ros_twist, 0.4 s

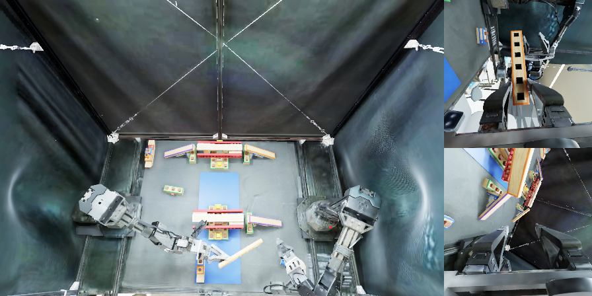R -143 -233 238, 77 39 -51, 35 40 85, 53. L -190 -34 198, -17 -98 -5, 11 -7 99, 31. Camera -248 -11 1233, 45 0 -89, 1 -100 1

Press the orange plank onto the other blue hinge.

right_twist: {linear: {x: -0.134, y: 0.186, z: -0.075}, angular: {x: 0.81, y: -0.39, z: 0.01}}
right_gripper: {position: 0.053}
left_twist: {linear: {x: 0.020, y: 0.012, z: 0.008}, angular: {x: -0.03, y: 0.05, z: 0.06}}
left_gripper: {position: 0.000}
